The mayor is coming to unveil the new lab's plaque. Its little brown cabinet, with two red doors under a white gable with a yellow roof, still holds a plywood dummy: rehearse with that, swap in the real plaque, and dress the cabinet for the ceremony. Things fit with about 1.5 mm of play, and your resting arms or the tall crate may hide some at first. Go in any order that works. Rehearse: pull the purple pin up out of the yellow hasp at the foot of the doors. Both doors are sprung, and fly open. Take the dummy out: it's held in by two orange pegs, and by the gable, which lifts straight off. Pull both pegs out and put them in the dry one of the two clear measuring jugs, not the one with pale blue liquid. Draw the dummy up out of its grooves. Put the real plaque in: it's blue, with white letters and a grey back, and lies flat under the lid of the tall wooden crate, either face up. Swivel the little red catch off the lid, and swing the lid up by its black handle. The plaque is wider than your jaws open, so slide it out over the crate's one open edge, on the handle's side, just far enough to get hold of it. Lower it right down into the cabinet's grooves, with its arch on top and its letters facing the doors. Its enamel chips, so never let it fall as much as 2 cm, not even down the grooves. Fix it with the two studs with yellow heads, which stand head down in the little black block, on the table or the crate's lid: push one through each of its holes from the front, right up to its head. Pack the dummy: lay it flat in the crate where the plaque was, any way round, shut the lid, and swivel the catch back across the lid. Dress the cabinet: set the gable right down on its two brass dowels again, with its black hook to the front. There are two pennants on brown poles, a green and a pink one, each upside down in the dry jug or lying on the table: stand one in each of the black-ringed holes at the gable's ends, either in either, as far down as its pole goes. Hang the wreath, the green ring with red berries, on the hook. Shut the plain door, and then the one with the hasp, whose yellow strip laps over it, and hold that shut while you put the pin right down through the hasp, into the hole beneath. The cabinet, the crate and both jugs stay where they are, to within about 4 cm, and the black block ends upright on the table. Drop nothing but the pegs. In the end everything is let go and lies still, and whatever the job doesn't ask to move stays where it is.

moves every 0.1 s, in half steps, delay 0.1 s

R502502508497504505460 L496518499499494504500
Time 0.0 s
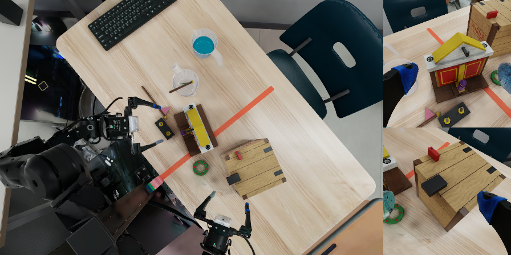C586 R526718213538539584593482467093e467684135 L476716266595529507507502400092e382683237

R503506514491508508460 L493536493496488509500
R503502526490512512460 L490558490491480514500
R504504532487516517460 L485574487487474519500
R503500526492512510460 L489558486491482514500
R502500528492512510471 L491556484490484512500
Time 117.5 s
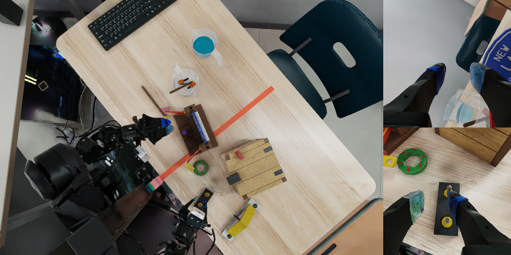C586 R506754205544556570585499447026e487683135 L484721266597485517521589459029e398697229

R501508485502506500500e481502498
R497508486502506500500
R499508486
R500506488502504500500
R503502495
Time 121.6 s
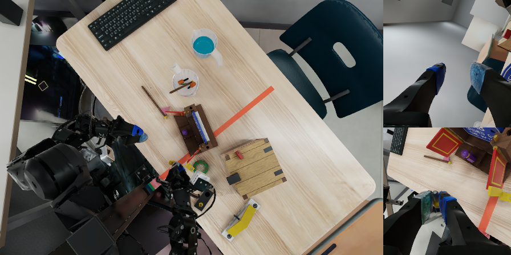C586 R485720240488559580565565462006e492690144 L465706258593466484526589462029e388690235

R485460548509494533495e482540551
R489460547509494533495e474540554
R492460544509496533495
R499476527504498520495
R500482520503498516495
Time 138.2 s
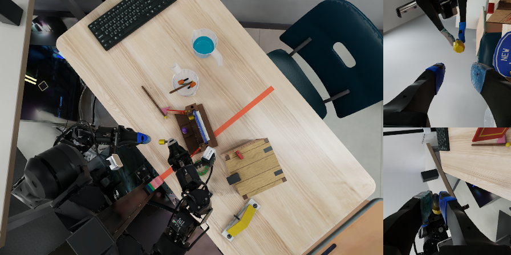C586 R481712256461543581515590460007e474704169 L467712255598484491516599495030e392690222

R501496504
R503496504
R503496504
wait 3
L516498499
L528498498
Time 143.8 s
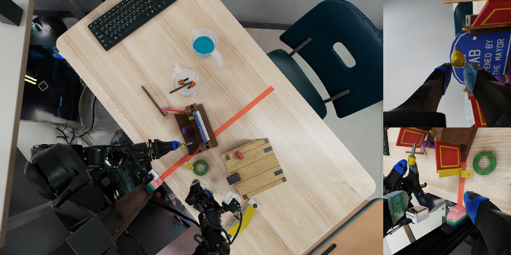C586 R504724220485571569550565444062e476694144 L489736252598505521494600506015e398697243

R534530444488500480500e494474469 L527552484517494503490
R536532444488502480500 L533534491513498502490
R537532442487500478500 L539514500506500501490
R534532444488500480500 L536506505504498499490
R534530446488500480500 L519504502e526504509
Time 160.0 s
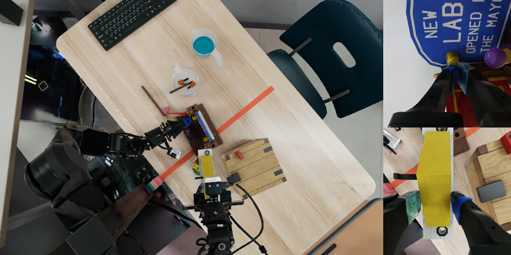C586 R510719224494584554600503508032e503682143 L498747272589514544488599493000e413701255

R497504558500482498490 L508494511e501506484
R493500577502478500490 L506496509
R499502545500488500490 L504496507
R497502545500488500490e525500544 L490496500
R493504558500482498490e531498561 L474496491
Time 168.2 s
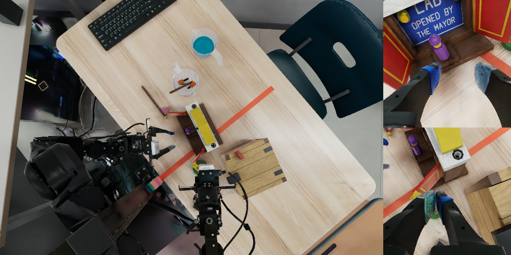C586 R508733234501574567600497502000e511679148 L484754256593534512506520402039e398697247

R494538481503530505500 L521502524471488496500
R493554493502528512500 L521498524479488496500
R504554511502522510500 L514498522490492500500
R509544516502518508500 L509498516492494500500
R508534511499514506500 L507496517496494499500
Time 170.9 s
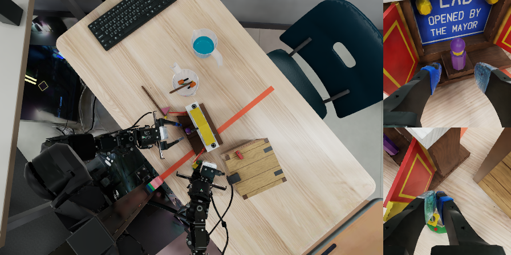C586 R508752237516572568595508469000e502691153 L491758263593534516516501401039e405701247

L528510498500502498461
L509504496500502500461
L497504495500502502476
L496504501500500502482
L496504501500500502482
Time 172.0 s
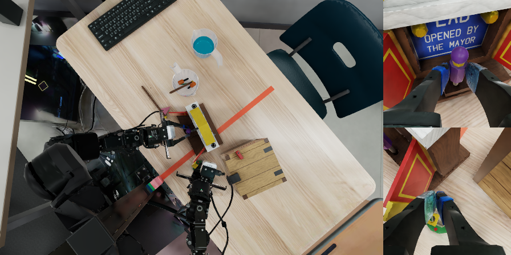C586 R508752238516572568595508469000e502691153 L496753263593534514515500401019e406700248

L444462483502516502490
L439472480503518504490
L453462491501524506490
L466450505500532508490
L474440536506532511490
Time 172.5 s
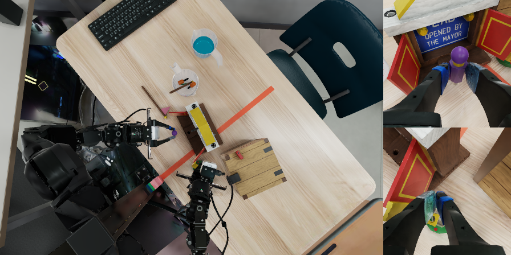C586 R508752238516572568595508469000e502691153 L483744261592538500499502400019e393691254

L478440553509532513490
L473460560513528512490
L470478565516526511490
L477490547510518508490
L509506543509516506490
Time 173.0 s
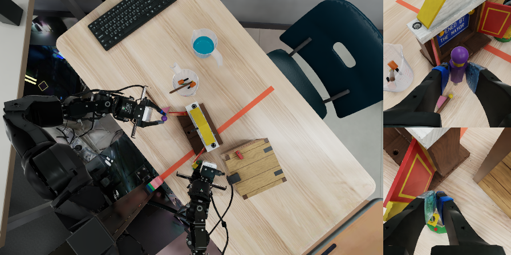C586 R508752238516572568595508469000e502691153 L476735274584550481473508404019e391678269

L531518533507518503490
L537518531504516501490
L531514522502512500490e544514524
L528510517502508500490e538504525
L522510510500510502490
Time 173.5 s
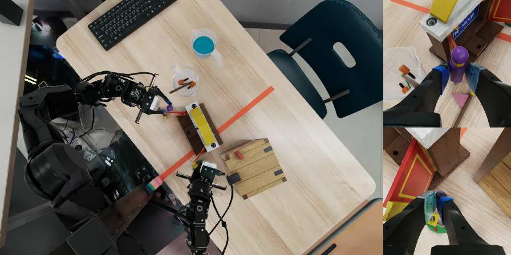C586 R508752238516572568595508469000e502691153 L481739281579555473460512409019e399682273

L520506510500508500490
L519506502
L515506501498504498490e522496516
L514506499498506500490e522490520
L511506504502508502490
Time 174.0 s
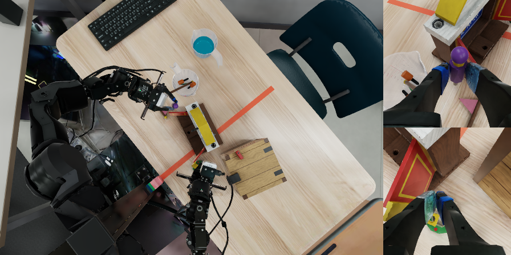C586 R508752238516572568595508469000e502691153 L485742283577555469456511411019e405683276

L511502506
L508502500
L505502493
L503500493
L503500493
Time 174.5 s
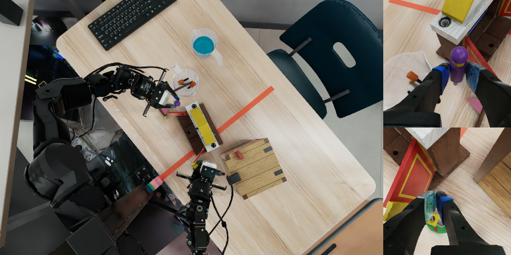C586 R508752238516572568595508469000e502691153 L486742285577556469455514412019e408683278

L503500493
L503500493
L501500496
hold
hold
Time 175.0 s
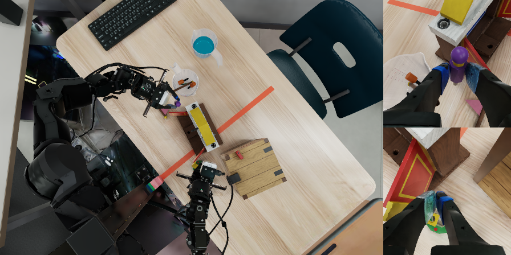C586 R508752238516572568595508469000e502691153 L487742285577556468454513412019e408683278

hold
L493504485495494497490
L489506474493490493490
L487518454488484492490
L491520447486480491490
L502524440484480489490e489518476
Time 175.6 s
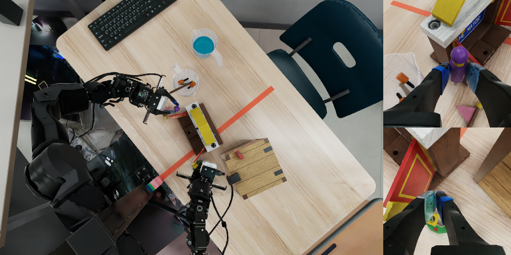C586 R508752238516572568595508469000e502691153 L486744280582550473463511408019e405685275

L517524442483478487490e500528471
R478498514504502497500 L527526450485480487490
R459496529507506495500 L533524459485482487490
R446498545509508496500 L528522478488482490490
R450500555509508496500 L524518487490486492490
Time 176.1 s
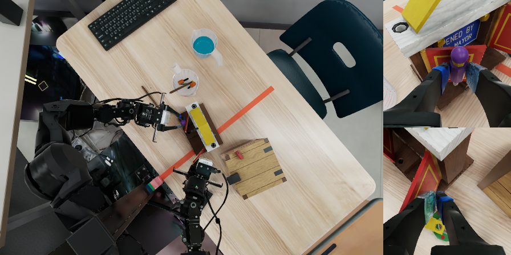C586 R505751242522569569593506465000e499694156 L492749269592536483481503402019e406692268

R474498566511510492500 L513510495495492495490
R494498564511510492500 L504504499
R504498540507506493500e469520531
R515498526505506493500e471514518
R523500522505510495500
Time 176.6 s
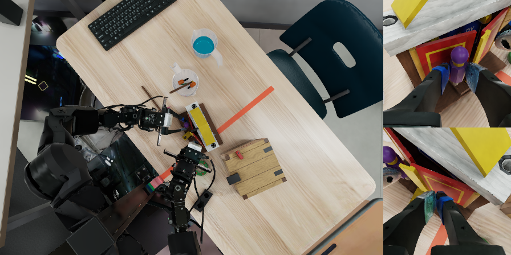C586 R501750255531562572591503458000e492701166 L494751267593534486485499401019e409695265

R517500515503506495500 L496494493500502500490
R511496506503504495500 L492490481500506500490
R511496502 L492490479500506500490
R511496502 L495500483500506500490
R510496500 L503502483498508500490
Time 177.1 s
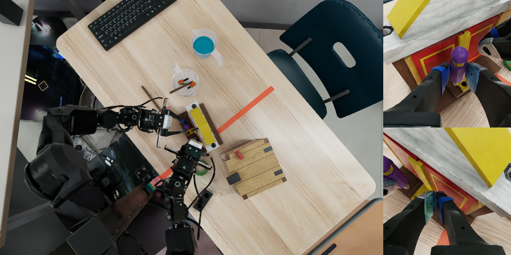C586 R502751257533560573590504456000e489702168 L494749265593532484483500401019e408694266

R508496500e483504497 L506502487498508500490
R508496500e481504498 L509502486500508500490
R506498501 L510500488500506498490
R506498501 L508500488500506498490
R506496501 L503500495
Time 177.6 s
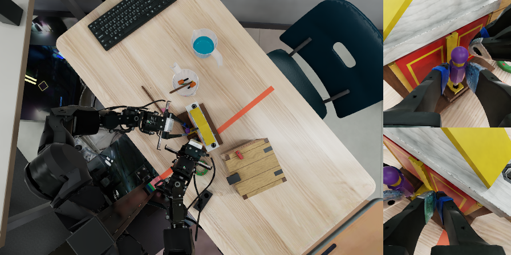C586 R502751258534560573590503456000e487702168 L496749262592532478477500403019e409695266

R504496501 L502500498
R504498501
R504500499
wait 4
L500506500
L500512498500500502490
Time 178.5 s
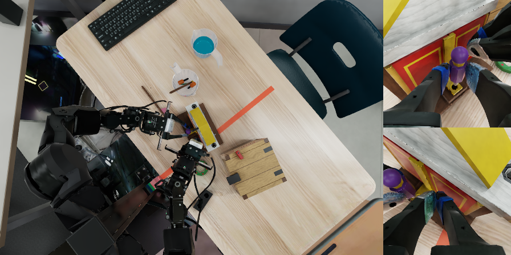C586 R503751258534560573590503456000e487702168 L496750262592532478476500403019e410695265

L502516498
R504498499 L502516500
L502514502
L500510500
L500510500
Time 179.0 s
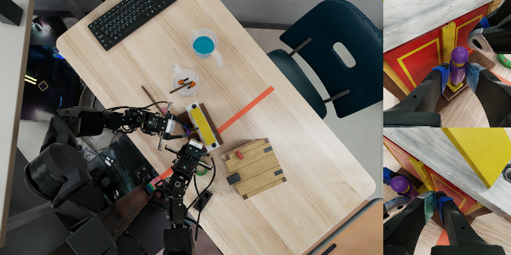C586 R503751258534560573590503456000e487702168 L496753261592532478477500403019e412696265

L498514500
L498514500
L498514498
L498516498
L498514498
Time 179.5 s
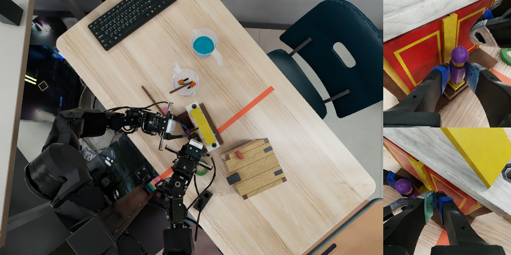C586 R503751258534560573590503456000e487702168 L496755262592532478477500403019e414698264

L498514498
L498516498
L498514498
L498514498
L498514498
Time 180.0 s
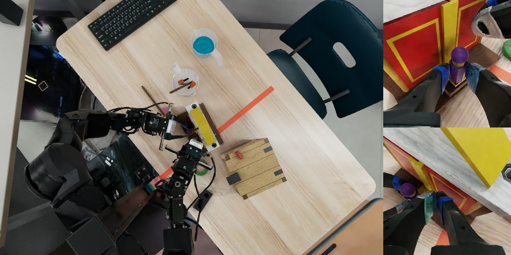C586 R503751258534560573590503456000e487702168 L496758261592531478477500403019e417699263

L498516498
L496514499501500506490
L500500500500500500490
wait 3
L498502500500500500518
L500502500500500500518
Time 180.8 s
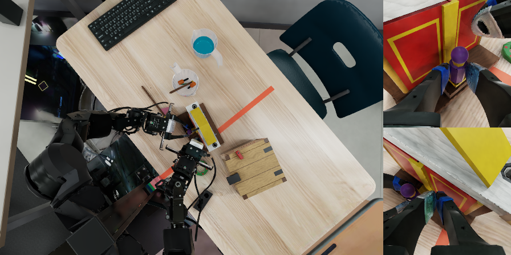C586 R503750258535559573589503455000e487702168 L497758261593529477476499403022e418699262

L500502500500500502513
hold
hold
hold
hold
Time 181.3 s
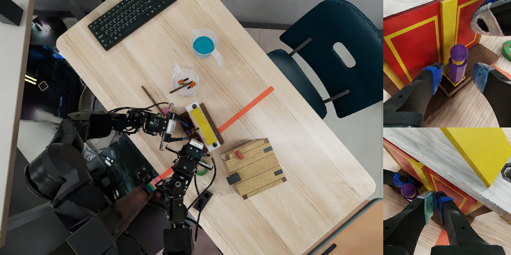C586 R503750258535559573589503455000e487702167 L497758261593530477476499403035e417699263

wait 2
R488486482 L479492506
R480470463 L455484511
R480454459500492508500 L442492497501498506540
R476448462501484516500 L447498478504498511540
R483456475503488514500e500484457 L464498474502500510532
R498456488502492518500e501490475 L478498463502498512514
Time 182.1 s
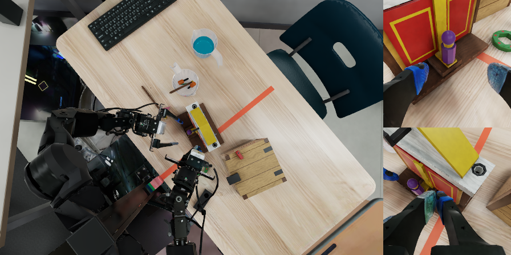C586 R503738250530558575591506459000e491698158 L487756258591535477476500403077e407695264

R510448498503492524500 L484502458506496519505
R527436503506490521500 L484500442504500522500
R529438504504488518500 L494492450504500522500
R529442504501486514500 L504488456504500522500
R530442508501486514500 L508484460504500520500
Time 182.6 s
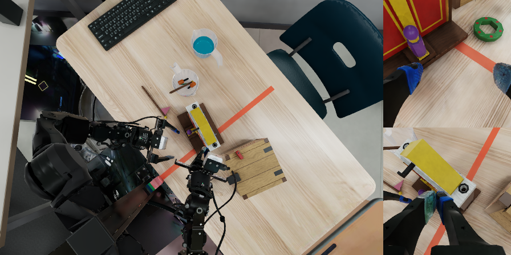C586 R510724250514560579591524466000e497695156 L485756249583554482478502402081e403694262

R532452508499486515500 L524486455505502526500
R535460509501484514500 L541486449506504529500
R521484502498490509500 L559488448504502522500
R505502497 L559496458505500515500
R489510496496496503500 L544506465503502516500
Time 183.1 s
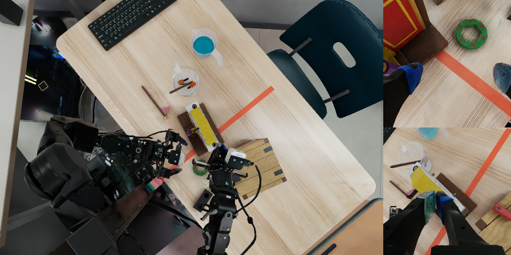C586 R518714253503559580591531473000e504692159 L492755239568572485477501403081e408697260

R489510496 L532508477505502513500
R489510496 L524510485505500513500e534518475
R489510496 L517512484503498514500e530516476
R491508496 L514510489502496510500
R493506497 L513510493502498510500
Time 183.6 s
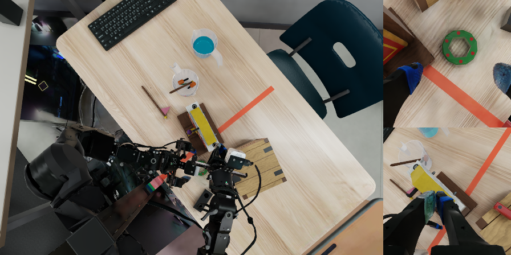C586 R517714252502560580591532473000e504692159 L498758232559580486476501403081e418702255

R496504499 L511510492502500510500
R498502498 L511508492502500508500
L507508495501500506500
L503508495502498510500
L503508495503498516500
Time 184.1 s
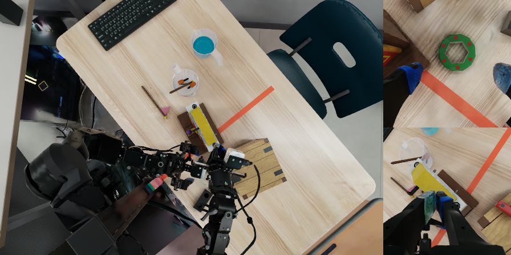C586 R517715252501560580591532474000e504692158 L501759231552584488477500403081e423704253

L505504495502500510500
L504500499
L498504502
L498504502
hold
hold
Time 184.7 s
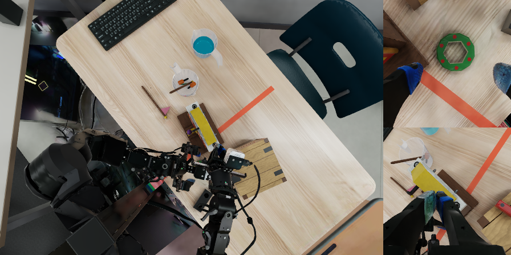C586 R517715252501561580591532474000e504692158 L501760230548587489477500403081e426704252

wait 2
L502506498500502502492
L503510495500504502492
L505512495500506502500
L505514495
L505514495500506500500
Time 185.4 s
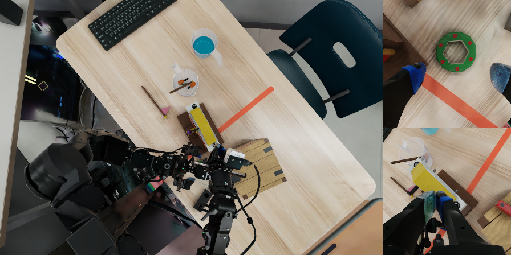C586 R517715252501561580591532474000e504692158 L501763230546588489475501403074e427704251

L503514493500506502500
L505512495500506502500
L507512495
L507512495500504500500
L505514493500506502500
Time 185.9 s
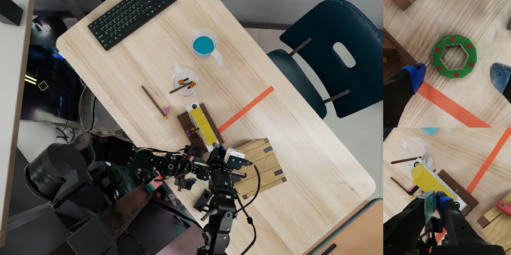C586 R517715252501561580591532474000e504692158 L502766229545589487472501404074e430704251

L505510495
L508510498
L509510496
L509512496
L505508497
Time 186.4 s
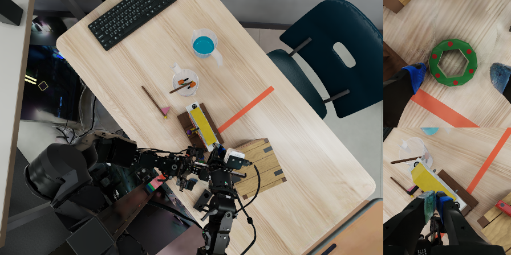C586 R517715252501561580591532474000e504692158 L504769228544589486470500405074e432704250

L502508500
L500512500e509498506
L500514500e510496508
L500500500500500500500
L500500500
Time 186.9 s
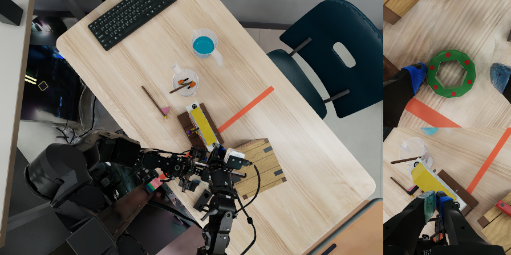C586 R517715252501561580591532474000e504692158 L507770227546588485468500405074e435704250

hold
hold
L496502501
L496502501
L498500500500500500468
L500500500500500500468
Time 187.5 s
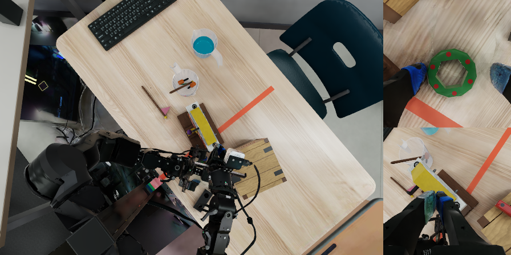C586 R517715252501561580591532474000e504692158 L506770227545588485469500405067e435704250

L500498498500502500481
L500500498500502500486
L500500498500500500486
L500500500500500500486
L500492498
L500484498
L502472500
